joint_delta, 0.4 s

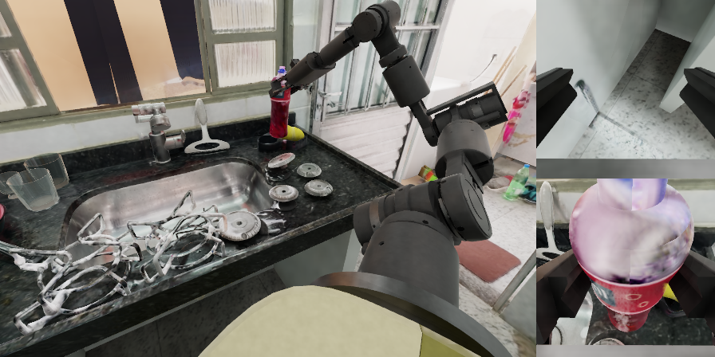R joints 48 3 4 -89 72 88 18, 510 -776 231, 77 -31 -56, -40 -91 -5, 52. L joints -81 -90 104 -99 19 45 -21, 601 415 -353, 74 2 -67, 1 -100 -1, 78. Torso joints 31. Base. Head -57 32. Camera 87 -43 435, 46 -71 -53, -84 -54 0

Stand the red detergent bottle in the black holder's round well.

R401556530616495416446478 B500500499
